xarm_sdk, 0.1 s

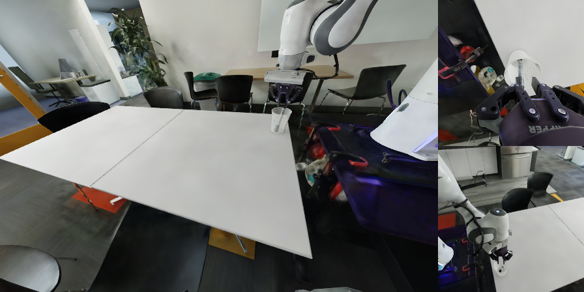R 354 -180 148, -6 -18 -98, 93 -37 1, 30. Camera 457 499 404, 27 -74 -61, -96 -28 -8
arm.set_servo_cartesian([353.9, -180.0, 147.8, 179.5, 11.0, 68.0])
arm.set_gripper_position(288)

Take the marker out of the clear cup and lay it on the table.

arm.set_servo_cartesian([353.1, -186.3, 148.6, 180.0, 11.9, 67.4])
arm.set_gripper_position(286)
